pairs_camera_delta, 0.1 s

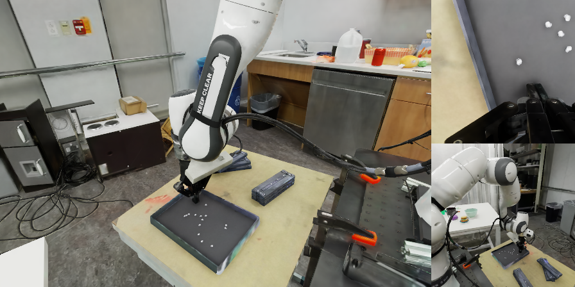R -65 178 717, 4 88 47, -77 33 -54, 5. Camera 398, -4 -88 -47

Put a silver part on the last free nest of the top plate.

position x=+35 y=-50 z=-24 rotation rx=-0.1 ry=+0.0 rz=+0.0 grip=-5
